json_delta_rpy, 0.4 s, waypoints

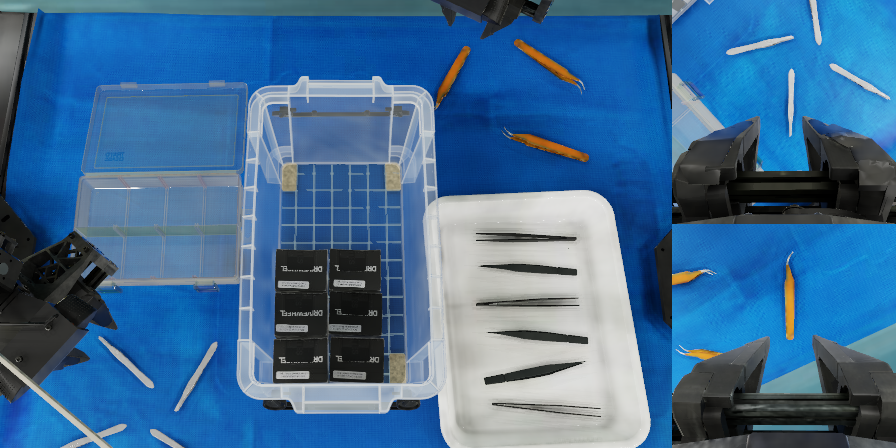R 290 -143 111, -14 7 -99, 48 88 -1, 36. L -84 250 104, -26 -36 -89, -78 62 -2, 35. Camera -163 -2 766, 30 2 -95, 2 -100 -1

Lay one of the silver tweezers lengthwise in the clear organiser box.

{"right": {"position": {"x": -0.2, "y": -1.7, "z": -26.6}, "rotation": {"roll": 1.3, "pitch": 1.5, "yaw": 1.6}, "grip": 0.50}, "left": {"position": {"x": -5.4, "y": 4.3, "z": -16.4}, "rotation": {"roll": 0.9, "pitch": 0.5, "yaw": -1.5}, "grip": 0.49}}
